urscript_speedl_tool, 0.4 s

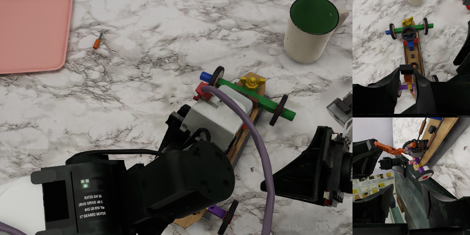R 129 537 127, -85 42 31, 46 88 9, 61. L 18 492 182, 45 51 73, 82 9 -57, 26. Camera 697, -5 91 41, 100 5 0

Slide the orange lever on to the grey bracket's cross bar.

speedl(in_tool([0.000, 0.000, 0.000, 0.00, 0.00, 0.00]), a=5) # right
rq_move(75) # right
speedl(in_tool([-0.037, 0.001, 0.019, 0.00, 0.02, 0.00]), a=5) # left
rq_move(216) # left
